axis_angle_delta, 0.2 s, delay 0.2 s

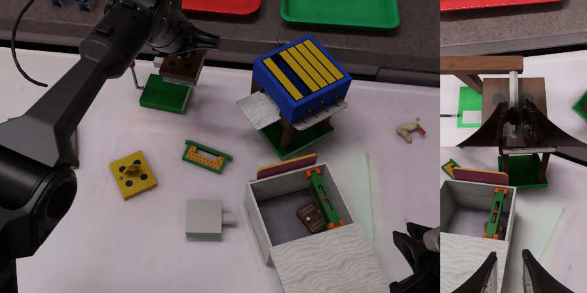R 225 -210 194, 68 42 -60, 53 -85 0, 19. L 530 142 200, 58 -8 -81, -14 -99 0, 13. Camera 2 15 752, 51 6 -86, 11 -99 0

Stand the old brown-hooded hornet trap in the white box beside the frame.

right position: 0.0 0.0 0.0; rotation: -0.79 -0.53 0.30 0.1; gripper: 2.0
left position: 0.0 0.0 0.8; rotation: -0.19 -0.95 -0.24 0.3; gripper: 0.0
